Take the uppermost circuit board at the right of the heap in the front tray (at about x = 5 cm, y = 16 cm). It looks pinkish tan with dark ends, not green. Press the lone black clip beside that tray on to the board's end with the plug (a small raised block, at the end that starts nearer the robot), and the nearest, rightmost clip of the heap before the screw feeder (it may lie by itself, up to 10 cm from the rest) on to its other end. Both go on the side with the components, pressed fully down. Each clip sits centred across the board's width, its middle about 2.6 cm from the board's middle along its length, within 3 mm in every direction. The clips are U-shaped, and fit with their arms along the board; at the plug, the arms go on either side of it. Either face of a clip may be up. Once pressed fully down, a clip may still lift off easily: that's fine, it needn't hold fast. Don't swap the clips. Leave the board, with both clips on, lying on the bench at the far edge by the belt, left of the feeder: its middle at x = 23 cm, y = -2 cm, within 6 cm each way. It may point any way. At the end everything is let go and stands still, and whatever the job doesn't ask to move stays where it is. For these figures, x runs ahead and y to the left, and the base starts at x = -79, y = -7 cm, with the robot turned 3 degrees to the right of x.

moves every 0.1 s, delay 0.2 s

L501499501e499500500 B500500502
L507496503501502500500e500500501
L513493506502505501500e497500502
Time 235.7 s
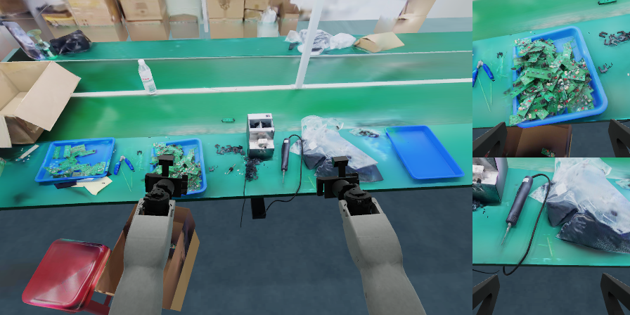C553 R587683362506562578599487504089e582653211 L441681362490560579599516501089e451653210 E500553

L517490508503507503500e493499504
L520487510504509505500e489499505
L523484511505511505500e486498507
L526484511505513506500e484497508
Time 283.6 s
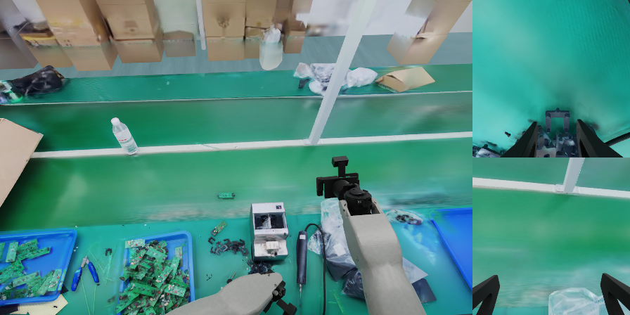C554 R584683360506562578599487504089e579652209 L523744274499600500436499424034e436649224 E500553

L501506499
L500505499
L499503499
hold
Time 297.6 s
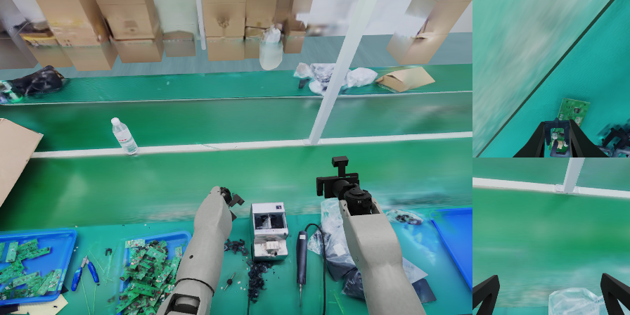C554 R584683360506562578599487504089e579652209 L485740337503600495570494429021e475646240 E500553

L512501488495495495490
L510501489496496496490
L509502489496497496490
L508502491496497496490
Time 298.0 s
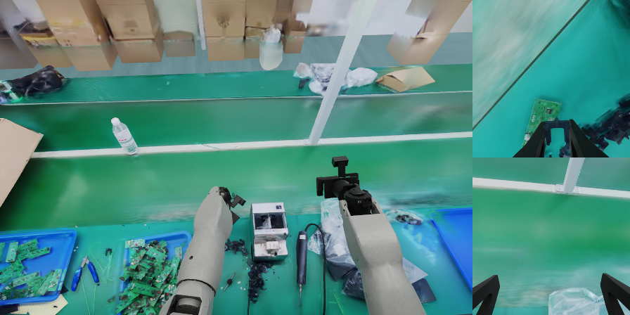C554 R584683360506562578599487504089e579652209 L490740334511599489573485433021e476646239 E500553

L506504495498498498490
L504506496
L505507496
L505506497
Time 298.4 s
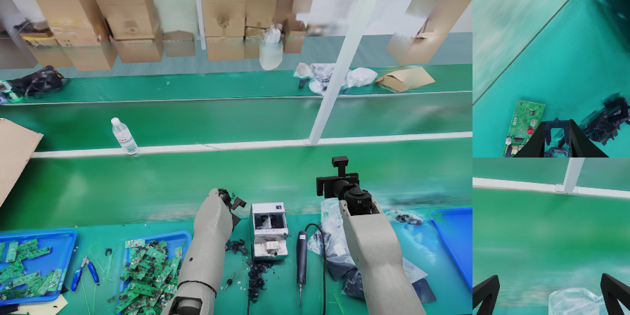C554 R584683360506562578599487504089e579652209 L492742331514598486574480436021e477646239 E500553

L503503499
L502501500
hold
hold
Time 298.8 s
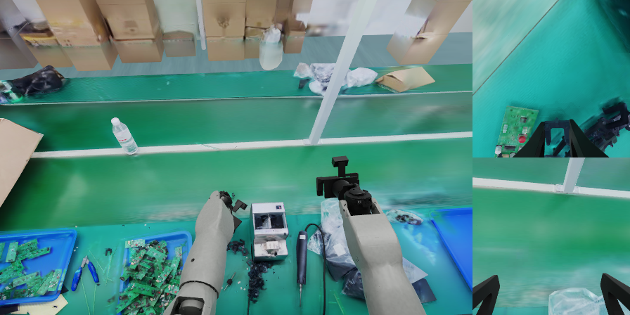C554 R584683360506562578599487504089e579652209 L493743330514598486575480437021e478646239 E500553

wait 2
L501503500
L501506500
L499505503
L497502506
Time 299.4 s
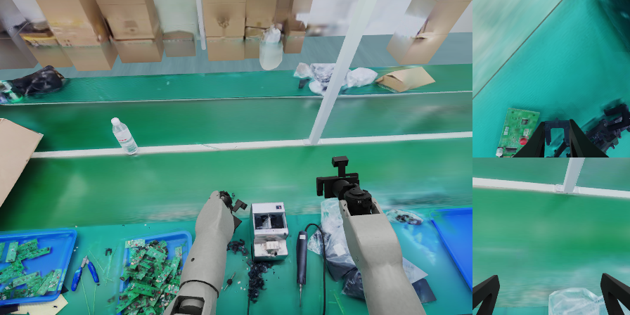C554 R584683360506562578599487504089e579652209 L493744330514598486575480436021e478646240 E500553

L496499508
L495498509
L495499506
L495500505
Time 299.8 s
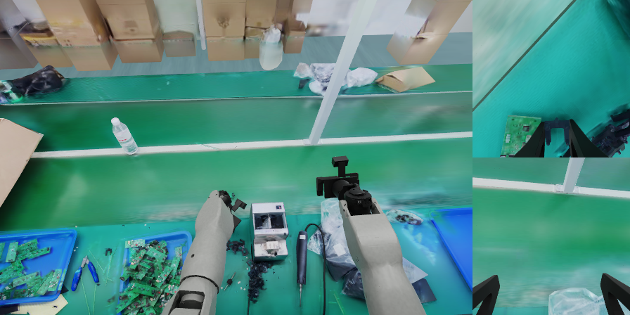C554 R584683360506562578599487504089e579652209 L492745332515598486574479436021e478645242 E500553

L494500505
L494500505
L496500503
L498500501
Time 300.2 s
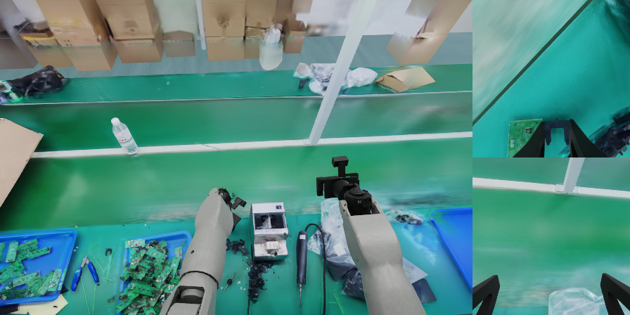C554 R584683360506562578599487504089e579652209 L492745334516598486574479436021e478644244 E500553

hold
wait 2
L497500502
L496499504
L496492502
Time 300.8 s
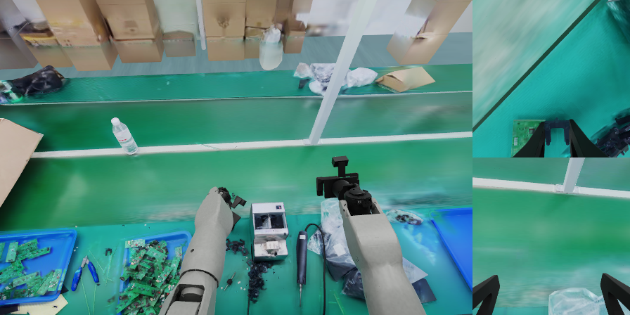C554 R584683360506562578599487504089e579652209 L492745334516598486574479436021e478644245 E500553

L496485502
L490484501504504505490
L486485501508509509490
L485487499510511510490
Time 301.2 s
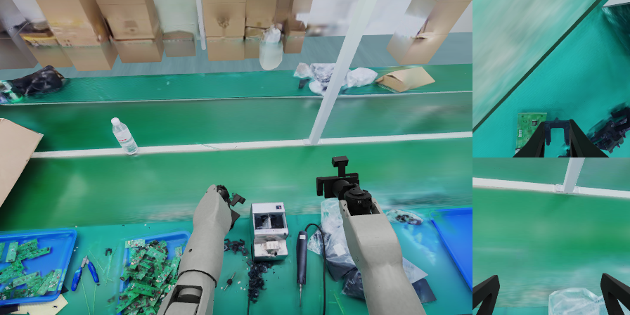C554 R584683360506562578599487504089e579652209 L491740336514598488573482434021e476645242 E500553

L484490498509511510490
L489499499506506507490
L496506502502502503490
L501507503
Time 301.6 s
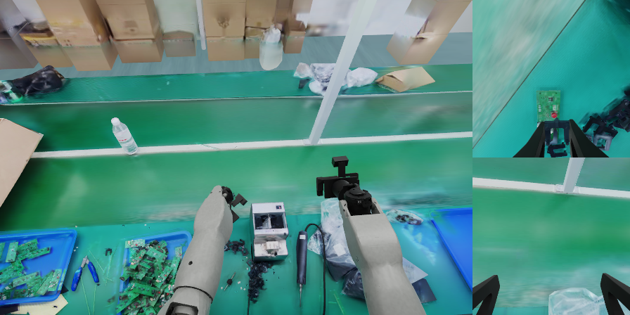C554 R584683360506562578599487504089e579652209 L486736336501600499565499424021e473648236 E500553

L502506504e510497505
L503505504e511497504
L508504504
L509505503
